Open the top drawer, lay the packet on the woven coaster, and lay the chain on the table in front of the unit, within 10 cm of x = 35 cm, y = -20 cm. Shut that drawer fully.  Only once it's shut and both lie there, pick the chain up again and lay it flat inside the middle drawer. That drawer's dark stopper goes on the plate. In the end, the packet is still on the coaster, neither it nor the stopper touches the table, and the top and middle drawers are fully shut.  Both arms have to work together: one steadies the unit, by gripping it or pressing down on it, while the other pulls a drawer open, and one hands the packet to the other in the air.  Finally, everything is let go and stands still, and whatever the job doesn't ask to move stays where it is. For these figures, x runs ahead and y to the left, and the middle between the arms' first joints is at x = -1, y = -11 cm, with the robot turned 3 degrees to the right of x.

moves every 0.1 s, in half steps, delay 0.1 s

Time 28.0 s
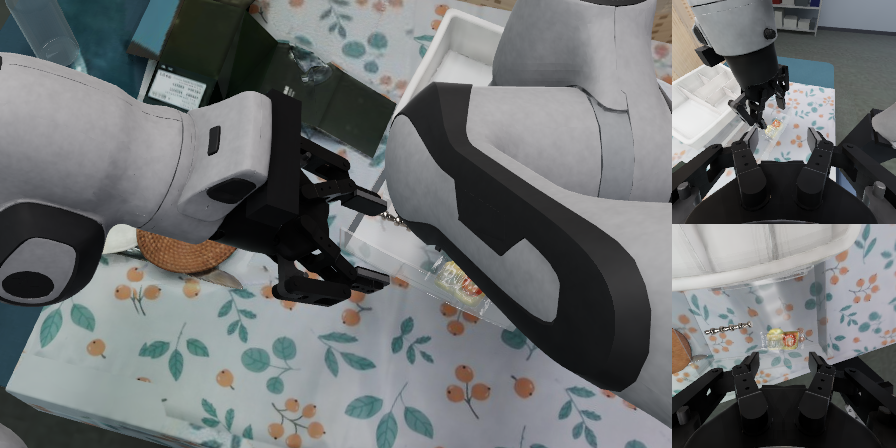C565 R534666318493599485580497440061e550550221 L510641312578563500499501400062e356615263

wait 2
R498518500
R498536500
R498552502
R498562502
R498562502
R498554502
R498544502
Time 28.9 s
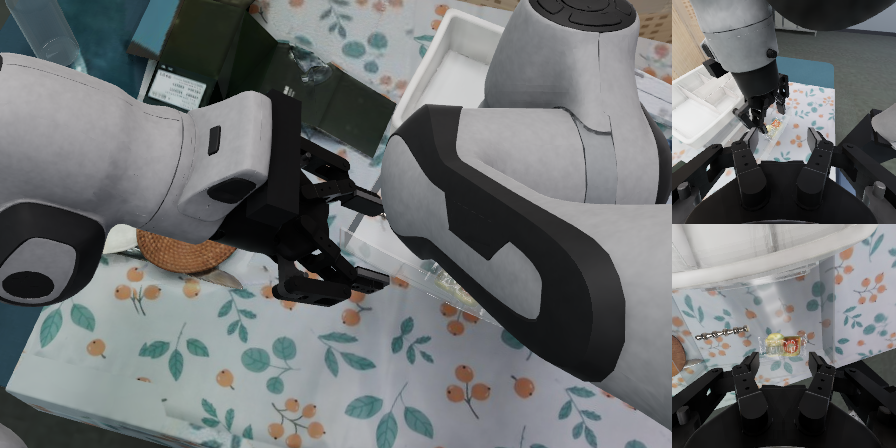C565 R534672318493599485580496440061e549551224 L510641312578563500499500400062e356615263

R498534502
R498530502
R498530500
R498532500
R498532500
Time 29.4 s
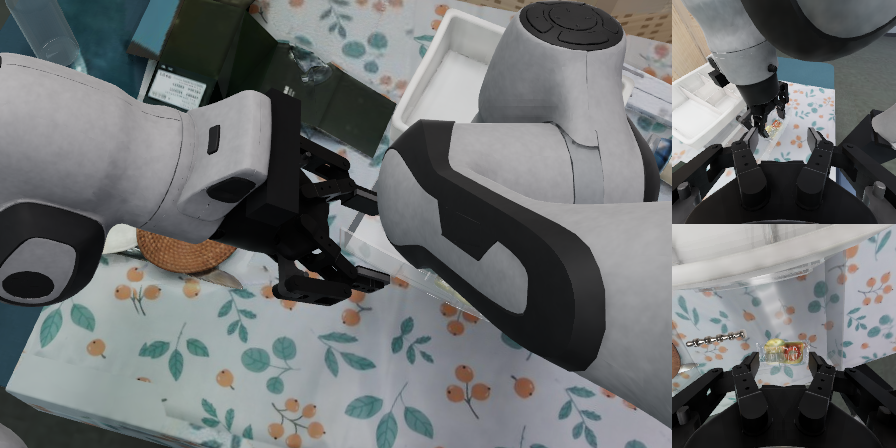C565 R534676319494599485580496440061e549551227 L510641312578562500499500400062e356615263

R498528500
R498522500
R498518502
R498514502
R498514502
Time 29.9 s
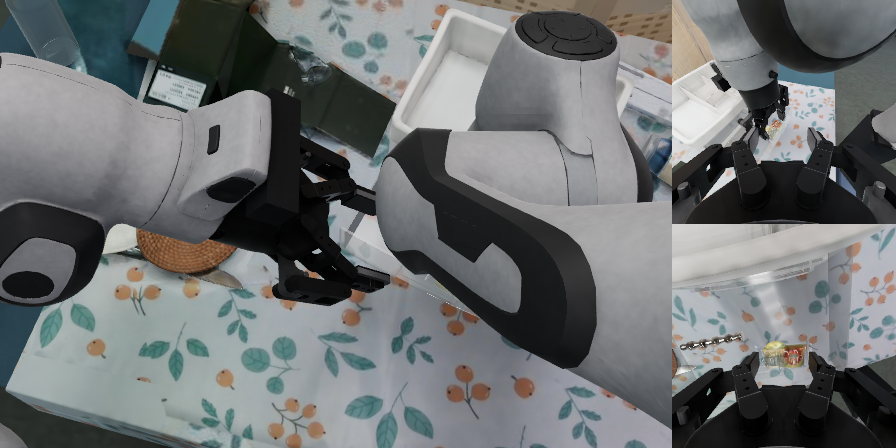C565 R534679319494599485580496440061e549552228 L510641312578562500499500400062e356615263

R500512500
R498510500
R498506500
hold
hold
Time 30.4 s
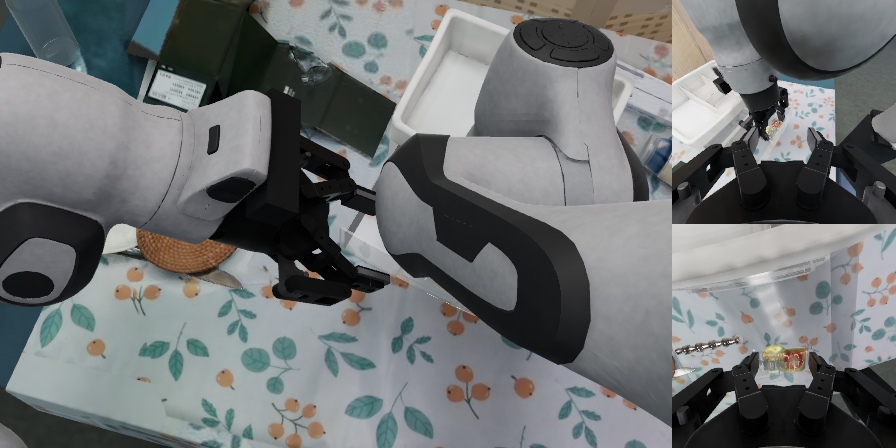C565 R534681319494599485580496440061e549552229 L510641312578562500499500400062e356615263

hold
hold
hold
hold
hold
